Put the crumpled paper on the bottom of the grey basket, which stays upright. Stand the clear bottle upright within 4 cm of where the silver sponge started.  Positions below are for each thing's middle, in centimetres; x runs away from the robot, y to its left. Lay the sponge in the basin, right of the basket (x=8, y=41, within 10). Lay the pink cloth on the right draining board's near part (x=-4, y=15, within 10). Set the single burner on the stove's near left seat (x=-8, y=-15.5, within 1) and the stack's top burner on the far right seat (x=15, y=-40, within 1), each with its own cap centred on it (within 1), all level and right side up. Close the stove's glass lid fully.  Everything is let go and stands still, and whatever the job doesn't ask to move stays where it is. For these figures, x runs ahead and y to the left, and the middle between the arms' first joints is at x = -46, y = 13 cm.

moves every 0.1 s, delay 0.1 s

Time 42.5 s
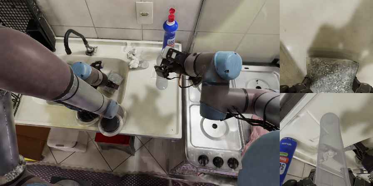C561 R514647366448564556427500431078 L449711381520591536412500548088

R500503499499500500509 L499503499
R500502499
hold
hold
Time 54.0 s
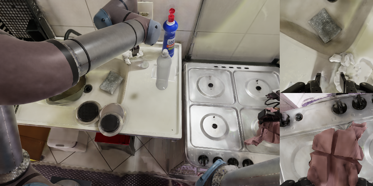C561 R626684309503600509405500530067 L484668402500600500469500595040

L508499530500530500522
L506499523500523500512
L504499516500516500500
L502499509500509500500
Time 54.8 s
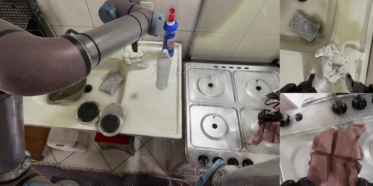C561 R626684309503600509405500530067 L486668410500600499496501600062

hold
hold
hold
hold
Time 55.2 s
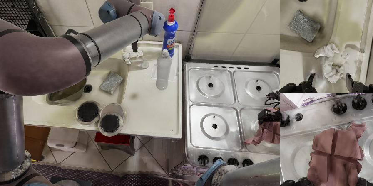C561 R626684309503600509405500530067 L486668410500600499494501600062

hold
hold
hold
hold
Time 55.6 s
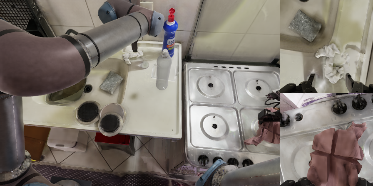C561 R626684309503600509405500530067 L486668409500600499494501600062

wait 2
L495509500501495497487
L490517499501490494487
L484525498502485490487
L479529498502481488490
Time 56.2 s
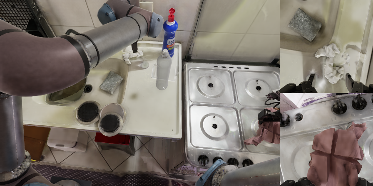C561 R626684309503600509405500530067 L485670409503600500489500599052

L482531498502483489500
L485533498502486491500
L491533499501490494500
L496533500500494496500
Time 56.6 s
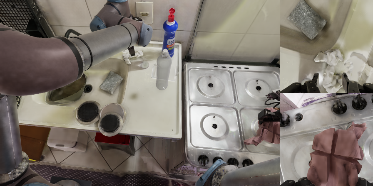C561 R626684309503600509405500530067 L481677409512599503477500597049

L499535500500496498500
L501535500
L501527500500499500460
L500520500499499500460
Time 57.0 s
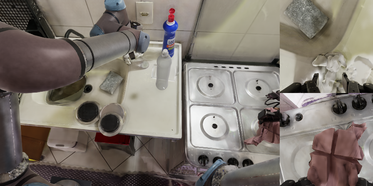C561 R626684309503600509405500530067 L481684409513599504474500596049

L500512499499500500460
L500509499
L498506496499500501460
L498507496499500501460
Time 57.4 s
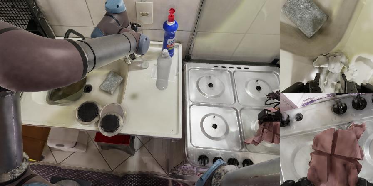C561 R626684309503600509405500530067 L481685410514599505474499596042

L498504495499500501460
L498504495499500501460
L498504495
L498504496
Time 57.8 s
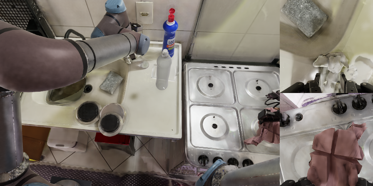C561 R626684309503600509405500530067 L481685410514599505474499597041

L498504497
L498504497
L498504497
L498504497
L498504497
L498504497
L498498497
L498493497
L498485497
L499477498499499500461
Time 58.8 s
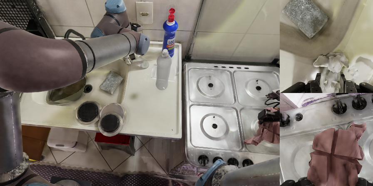C561 R626684309503600509405500530067 L481684409513599504474500597035

L499467499499499500465
L500458500500499500470
L500452500500500500475
L500449500500500500481
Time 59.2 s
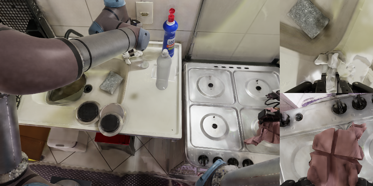C561 R626684309503600509405500530067 L481676409513599504474500596014

L500460500500500500486
L500472500500500500492
L500484500
L500492500
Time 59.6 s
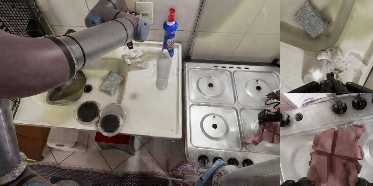C561 R626684309503600509405500530067 L481667409513599504474500597000

L500496500
hold
L500502500
L500503500
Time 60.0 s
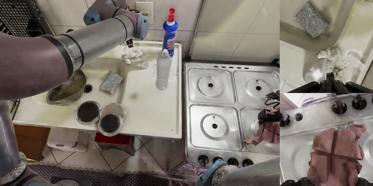C561 R626684309503600509405500530067 L481665409513599504474500597000

L500503500
L500503500
L500503500
L499503500
L499503500
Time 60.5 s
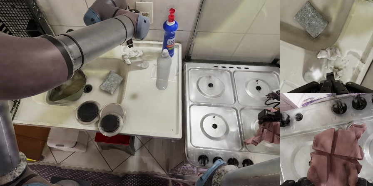C561 R626684309503600509405500530067 L481665409513599504474500596000

hold
hold
hold
hold
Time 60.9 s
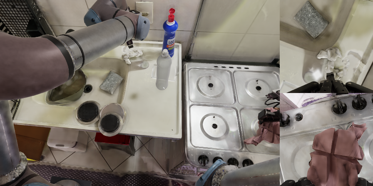C561 R626684309503600509405500530067 L481666409513599504474500596000

hold
L501499501500489498540
L503500503499478496540
L505500504499467495540
L507500505499460494540
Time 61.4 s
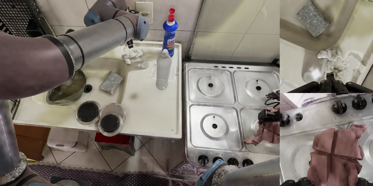C561 R626684309503600509405500530067 L481667409514599505464501593012

L507499506499457493540
L508499506499455493540
L508498506499455493529
L509499506499454493528
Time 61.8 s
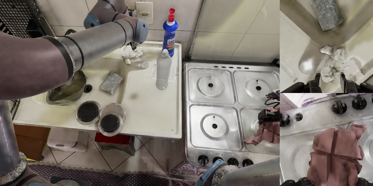C561 R626684309503600509405500530067 L482667410517598509433505574049

L509499506499454493519
L508499506500454493506
L508499506500454493500
L508498506500454492500
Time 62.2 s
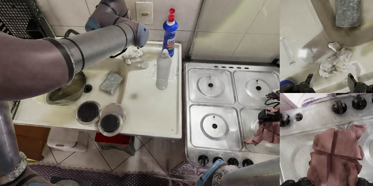C561 R626684309503600509405500530067 L484667412517597515410509544069

L508498505500454492500
L508498505500454492500
L506498504500465494500
L505498503500476496500
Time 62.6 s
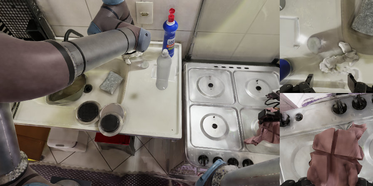C561 R626684309503600509405500530067 L485668413516596521401515507069

L504498502500487498500
L503498501500494499500
L502498500
L502498500
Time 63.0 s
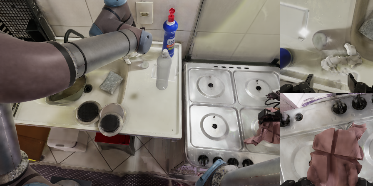C561 R626684309503600509405500530066 L486668414516596523401517496069

L502498500
L501498500
L501498500
hold
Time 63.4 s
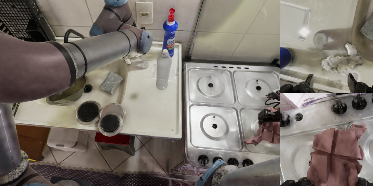C561 R626684309503600509405500530066 L486667414516596523402517496069

hold
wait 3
L501511501
L502520502
L504530503
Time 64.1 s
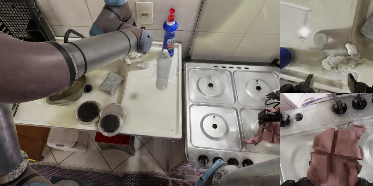C561 R626684309503600509405500530066 L487667414516596523402517496069

L505538503
L505539503
L505538504
L504535505
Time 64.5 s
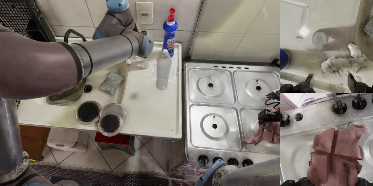C561 R626684309503600509405500530066 L488675415516596523402517497069

L504533505
L504532505
L505531506
L504523505500499500460
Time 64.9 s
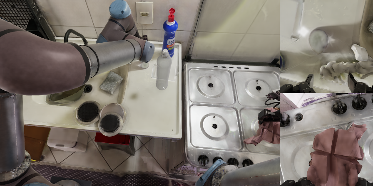C561 R626684309503600509405500530066 L489683416516596523402517497069

L502517503500499500460
L501511502500499500460
L501507501
L500504500500500500460
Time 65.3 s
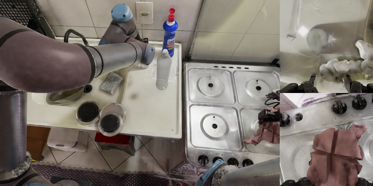C561 R626684309503600509405500530066 L489686417516596523402517496043

L500503500500500500460
L500502500500500500467
L500502500499500500467
L500502500499500500467
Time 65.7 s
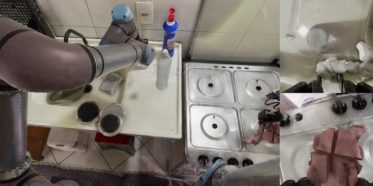C561 R626684309503600509405500530066 L489687417516596523402517496033

hold
hold
hold
hold
